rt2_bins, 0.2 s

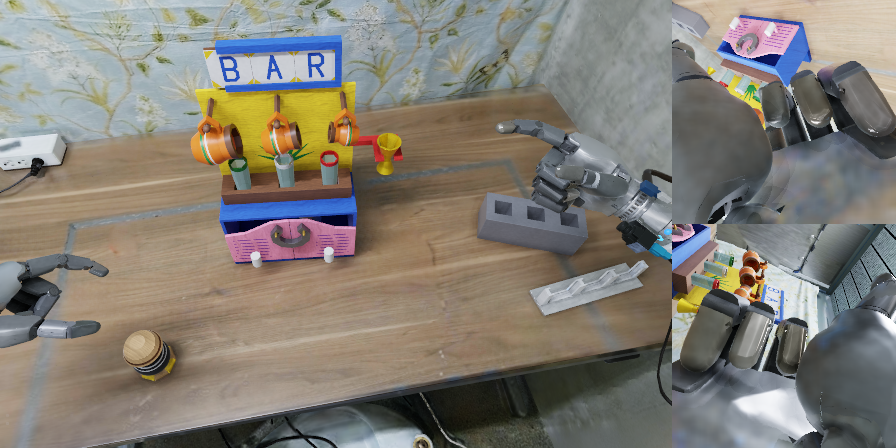R 423 -280 400, -11 98 19, -95 -16 27, 92, tips -68 -109 234, -70 -223 234, -22 -139 139, -2 -145 133, 13 -153 127. L 408 288 270, -8 -79 -61, 97 7 -21, 75, tips -62 128 219, -64 220 219, -21 150 135, -3 156 125, 14 163 110. Camera 108 26 793, 57 -12 -82, -20 -98 0

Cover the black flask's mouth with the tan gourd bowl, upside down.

0 128 128 128 128 128 128 1 128 128 128 128 128 128 128 128 128 128 128 128 128 128 128 128 128 143 101 130 130 45 128 128 128 128 128 128 128 128 128 128 128 128 128 128 128
